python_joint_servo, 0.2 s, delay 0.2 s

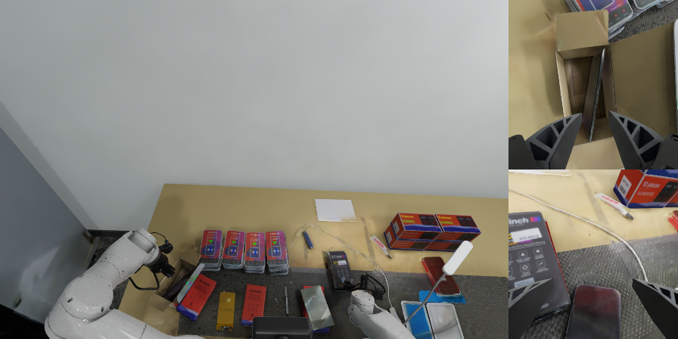R joints -114 -20 75 -115 81 15 -56, 370 -426 78, 60 -40 -69, -33 -91 24, 89. L joints -59 -34 95 -96 -86 36 -36, 356 402 186, 4 -19 -98, -53 -84 14, 40. Camera -74 69 1292, 68 0 -74, 3 -100 2
right.servo_j([-1.985, -0.356, 1.311, -2.015, 1.418, 0.261, -0.985])
right.gripper.move(0.089)
left.servo_j([-1.033, -0.587, 1.657, -1.674, -1.498, 0.632, -0.628])
left.gripper.move(0.040)

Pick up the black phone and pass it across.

right.servo_j([-2.218, -0.357, 1.625, -2.040, 1.747, 0.360, -0.967])
right.gripper.move(0.090)
